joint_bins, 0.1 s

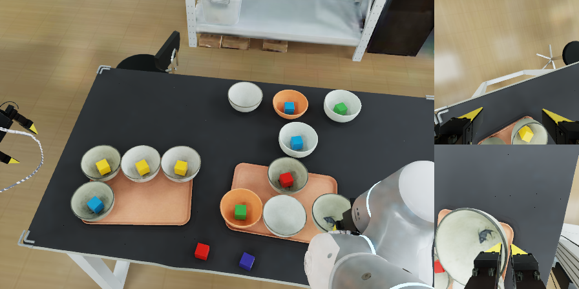R joints 91 -51 -72 144 19 65 83, 457 -264 94, 23 4 -97, -96 -16 -23, 8. L joints -45 -21 74 99 11 42 -51, 562 553 174, 25 -7 -97, 93 -25 26, 84. Camera 89 -15 940, 57 7 -82, 13 -99 0

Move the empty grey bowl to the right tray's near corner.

128 126 128 127 130 127 127 0 128 128 128 128 128 128 128 254
